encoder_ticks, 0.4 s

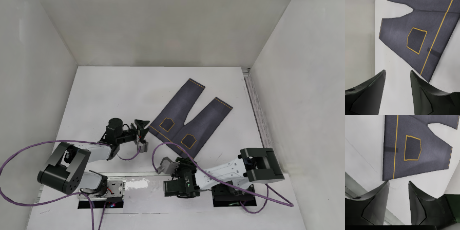R joints 95 87 40 -37 55 22, 112 -92 72, 80 13 -59, 58 -40 71, 32. L joints -23 80 16 42 44 80, 282 98 102, 37 -88 -30, -51 8 -86, 40. Camera -133 8 955, 49 -4 -87, -3 -100 3
3131,3041,2505,1624,2669,2298,32,1790,2960,2233,2521,2548,2958,40

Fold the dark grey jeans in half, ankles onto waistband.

3026,2967,2508,1648,2685,2265,33,1744,2929,2288,2429,2399,2682,40
